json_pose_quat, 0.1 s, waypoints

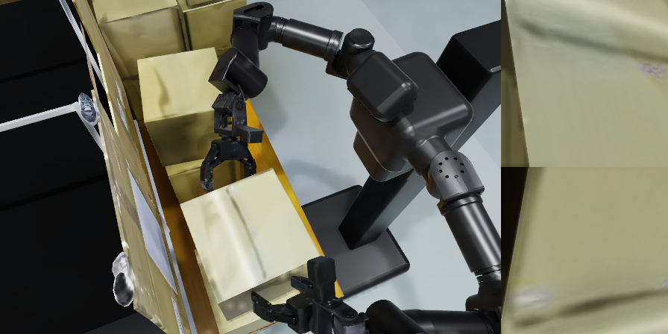R 501 37 457, 30 69 -65, 91 0 42, 103. L 490 286 471, 32 -66 -68, -92 -5 -38, 103. Camera 596 441 1356, -18 -46 -87, -93 36 0
{"right": {"position": [0.501, 0.037, 0.457], "rotation": [0.118, -0.584, -0.698, -0.398], "gripper": 0.103}, "left": {"position": [0.490, 0.286, 0.471], "rotation": [0.114, 0.615, -0.679, 0.384], "gripper": 0.103}}

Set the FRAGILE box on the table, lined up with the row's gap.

{"right": {"position": [0.444, -0.014, 0.469], "rotation": [0.132, -0.563, -0.703, -0.414]}, "left": {"position": [0.435, 0.213, 0.470], "rotation": [0.133, 0.600, -0.685, 0.391]}}
